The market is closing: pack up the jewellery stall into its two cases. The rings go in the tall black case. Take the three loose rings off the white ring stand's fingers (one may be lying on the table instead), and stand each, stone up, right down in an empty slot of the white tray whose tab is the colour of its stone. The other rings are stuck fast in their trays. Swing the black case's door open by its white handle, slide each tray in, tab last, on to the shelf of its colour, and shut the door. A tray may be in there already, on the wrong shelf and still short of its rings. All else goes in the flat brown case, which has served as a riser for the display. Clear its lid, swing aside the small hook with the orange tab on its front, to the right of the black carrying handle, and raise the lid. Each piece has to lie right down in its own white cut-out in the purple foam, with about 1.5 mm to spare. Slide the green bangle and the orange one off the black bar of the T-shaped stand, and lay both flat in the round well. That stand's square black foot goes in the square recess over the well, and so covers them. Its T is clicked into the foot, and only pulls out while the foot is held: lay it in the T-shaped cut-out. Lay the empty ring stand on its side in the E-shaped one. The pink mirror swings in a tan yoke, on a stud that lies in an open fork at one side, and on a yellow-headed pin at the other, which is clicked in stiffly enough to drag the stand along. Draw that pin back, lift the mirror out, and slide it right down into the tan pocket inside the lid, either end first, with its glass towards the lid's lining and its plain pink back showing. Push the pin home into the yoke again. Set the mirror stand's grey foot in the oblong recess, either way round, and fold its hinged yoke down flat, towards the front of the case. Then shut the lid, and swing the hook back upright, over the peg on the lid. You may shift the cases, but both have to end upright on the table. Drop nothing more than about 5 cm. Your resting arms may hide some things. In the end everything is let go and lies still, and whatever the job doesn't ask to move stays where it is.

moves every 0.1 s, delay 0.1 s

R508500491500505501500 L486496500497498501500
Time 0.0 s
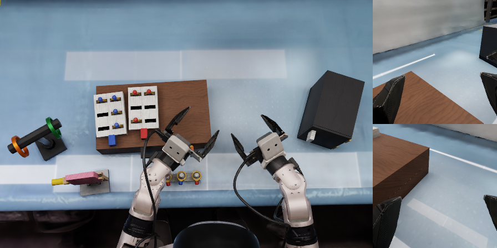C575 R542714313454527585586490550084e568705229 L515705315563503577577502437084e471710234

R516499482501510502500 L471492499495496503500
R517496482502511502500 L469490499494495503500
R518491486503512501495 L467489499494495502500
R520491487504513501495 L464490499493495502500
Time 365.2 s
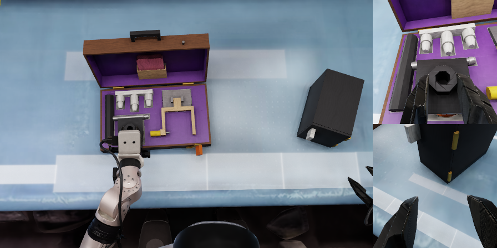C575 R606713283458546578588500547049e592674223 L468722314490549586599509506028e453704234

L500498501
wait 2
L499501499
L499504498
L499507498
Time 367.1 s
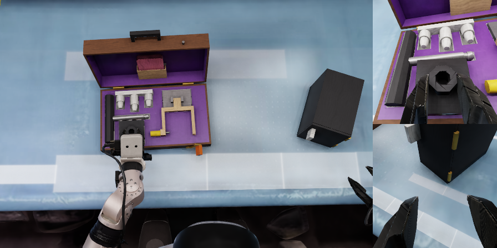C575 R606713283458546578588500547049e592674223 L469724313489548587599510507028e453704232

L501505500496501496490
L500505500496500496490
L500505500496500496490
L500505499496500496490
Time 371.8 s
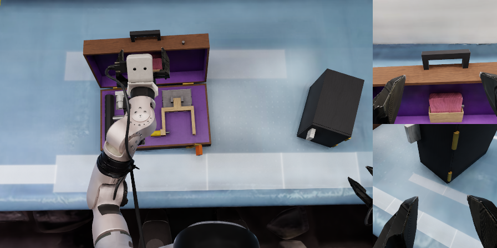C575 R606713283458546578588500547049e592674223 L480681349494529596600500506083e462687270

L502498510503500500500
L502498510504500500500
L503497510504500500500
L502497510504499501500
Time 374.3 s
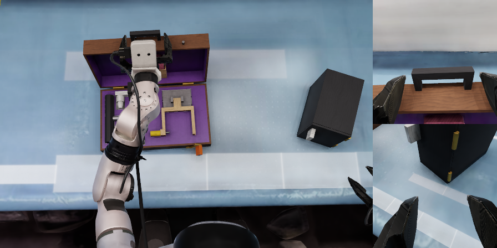C575 R606713283458546578588500547049e592674223 L481682358494524597600500506083e466684273

L499503507
L499503507
L500503508
L500503505500501500460
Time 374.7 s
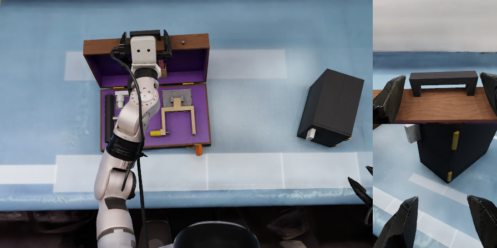C575 R606713283458546578588500547049e592674223 L481682360494524597600500506083e467683274

L500502502500501500460
L500501500500500500460
L500501500500501500460
L500501500500501500460
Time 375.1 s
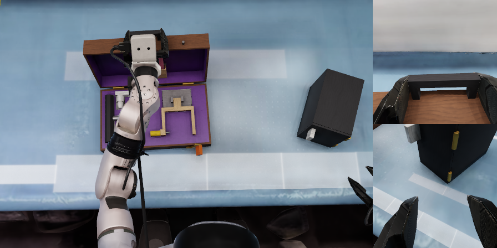C575 R606713283458546578588500547049e592674223 L481683361494524597600500506068e467682275

L500501500500500500460
hold
hold
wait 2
L501499491501500500490
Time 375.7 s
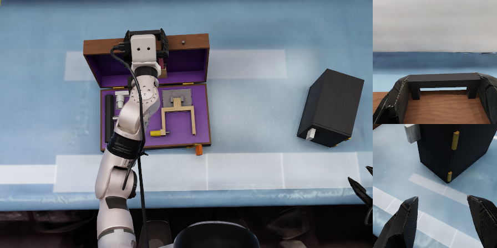C575 R606713283458546578588500547049e592674223 L481683361494524597600500506068e467683274

L501497481
L502495470502500500490
L502495463502500501490
L503497459502500501490
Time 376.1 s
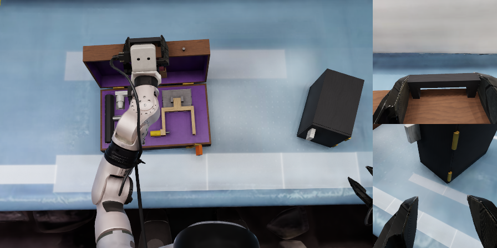C575 R606713283458546578588500547049e592674223 L482681353494520598600500506068e464688270

L503499457503501501490
L502500471
L502502471
L501505467502499500490
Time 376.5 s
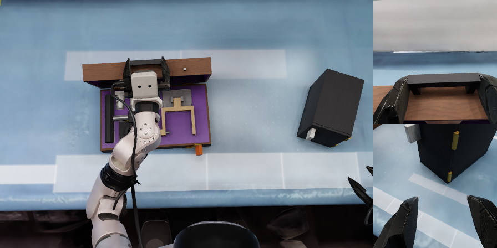C575 R606713283458546578588500547049e592674223 L482682342494517598600500506068e460694264

L501503473
L501505473502500501490
L501509469503500501490
L501506474
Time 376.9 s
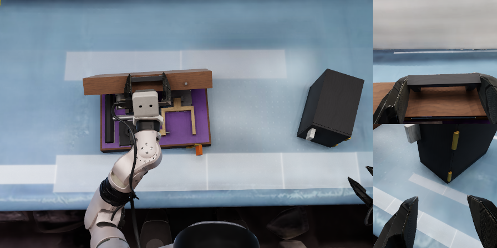C575 R606713283458546578588500547049e592674223 L483684333495515599600500506068e459698258

L501508476
L501510475503499500490
L501513471504499500490
L501514473504499500490
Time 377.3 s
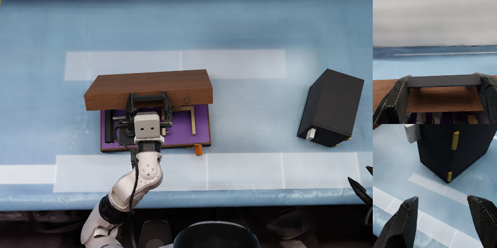C575 R606713283458546578588500547049e592674223 L483688324495513599600500505068e457702249

L501515475
L501516476
L501518477499499500490
L500520477497499500490
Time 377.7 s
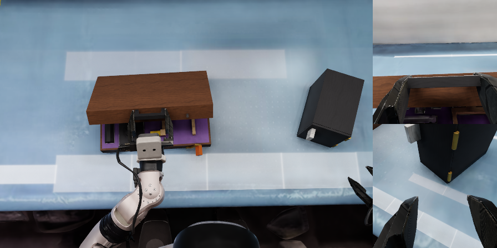C575 R606713283458546578588500547049e592674223 L484694315495511599600500506068e455704239

L501522478494500500490e493498480
L501524479492500500490e493497483
L502527480490500499490
L501531480488499499490
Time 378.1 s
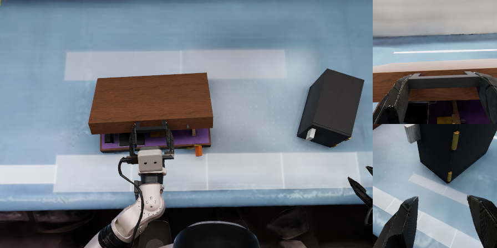C575 R606713283458546578588500547049e592674223 L484700309495515599600500505068e453704233

L501532482487499499490
L500534483487499500490
L500527487489500500490
L500529488489500500490
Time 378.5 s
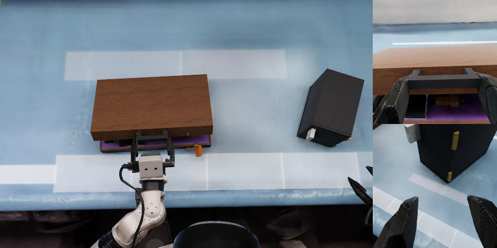C575 R606713283458546578588500547049e592674223 L484706305495523597600499505068e453704229

L500530489489500500490
L499532489488499501490
L499527491489499500490
L500525491490499500490
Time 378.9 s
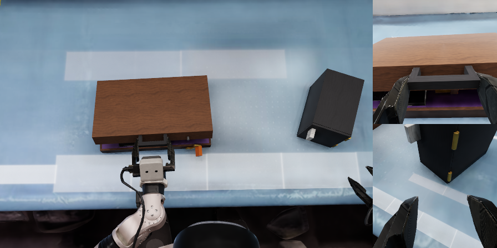C575 R606713283458546578588500547049e592674223 L484710303495528596600499505068e452704227

L500526491490499500490
L499527492490499501490e499499497
L499525492490499501490e498499498
L500524493491499500490
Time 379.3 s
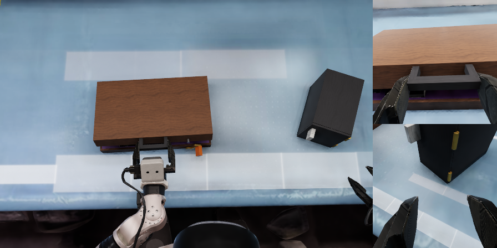C575 R606713283458546578588500547049e592674223 L484714302495532595600500506068e452704227

L499523493491500500490
L499519494493500500490
L499515494494500501490
L499512495495499501490
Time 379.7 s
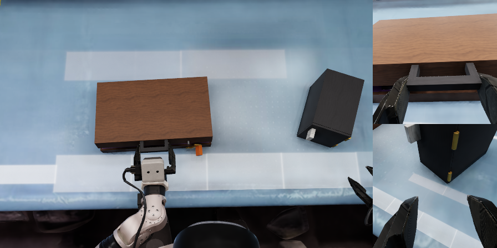C575 R606713283458546578588500547049e592674223 L484718302495537593600500505068e452703227

L498510496496499501490
L498510496496499500490
L499509496496499500490
L498508496496499500490
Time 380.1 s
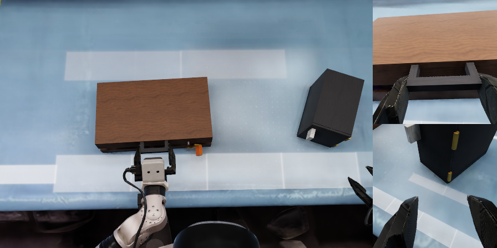C575 R606713283458546578588500547049e592674223 L484718301495538593600500505068e452703227

L498508496496499500490
L498508496497499500490
L498508496497499500490
L498508496497499500490
L498508496497499500490
L498508496497499500490
L498507496497499500490
L498507497497499501490
L498508496497499501490
L498512496497499500490
L498515497497499500490
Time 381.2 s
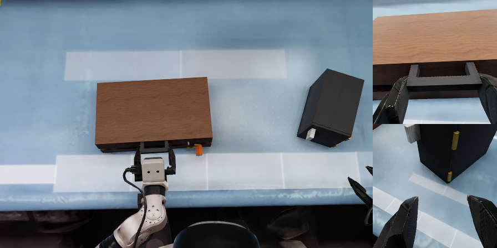C575 R606713283458546578588500547049e592674223 L484719301495538592600500505068e452703227

L498517497497499500490
L498513497
L499511498
L499511498
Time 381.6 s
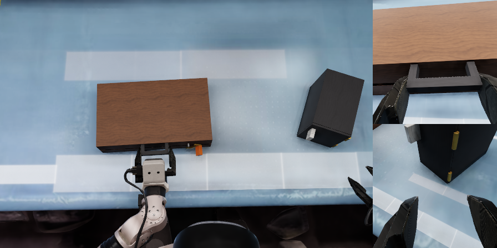C575 R606713283458546578588500547049e592674223 L484722301495540592600500505068e452704226

L499512498
L498510499
L498509499498499500517
L498508498498499501517
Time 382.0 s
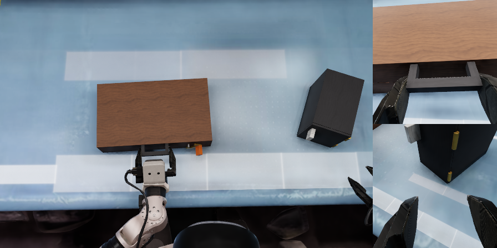C575 R606713283458546578588500547049e592674223 L485724301495539592600500505068e453704226

L498507497498499501514
L498504497
L499503497
L498504497
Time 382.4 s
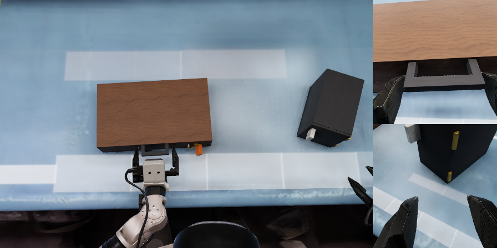C575 R606713283458546578588500547049e592674223 L485725301496540592600500505083e453704226

L498503497
L499502498
hold
hold
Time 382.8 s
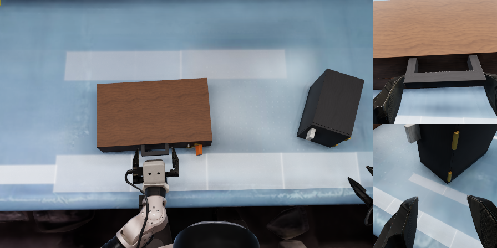C575 R606713283458546578588500547049e592674223 L484726301495540591600500505083e453704225

hold
hold
R486503502500499501500 L500488497
R471506504500497501500 L500476494
R470503506501496501500 L501477495
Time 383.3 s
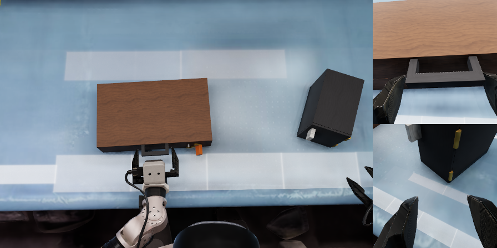C575 R604715283458547577588501547049e592674222 L484724300495540591600501505083e453704225

R468500510503496501500 L500481495498499499500
R466501509503496500500 L498484496498497499500
R459504508502494500500 L495483496497496499500
R457505508501494500500 L493484495497494498500
